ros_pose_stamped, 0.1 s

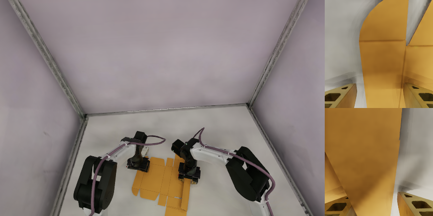R 257 -57 15, -24 5 -97, -30 -95 3, 35. L 338 182 15, 0 -3 -100, -28 -96 3, 45. Camera -41 63 884, 68 -2 -73, -7 -100 -3
right_pose: {position: {x: 0.2569, y: -0.0571, z: 0.0149}, orientation: {x: -0.981, y: 0.151, z: 0.124, w: 0.005}}
right_gripper: {position: 0.0355}
left_pose: {position: {x: 0.3380, y: 0.1819, z: 0.0152}, orientation: {x: 0.990, y: -0.143, z: 0.002, w: 0.014}}
left_gripper: {position: 0.0452}

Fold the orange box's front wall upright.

right_pose: {position: {x: 0.2559, y: -0.0604, z: 0.0175}, orientation: {x: -0.985, y: 0.142, z: 0.098, w: 0.004}}
right_gripper: {position: 0.0357}
left_pose: {position: {x: 0.3331, y: 0.1837, z: 0.0071}, orientation: {x: 0.990, y: -0.142, z: -0.003, w: 0.003}}
left_gripper: {position: 0.0441}
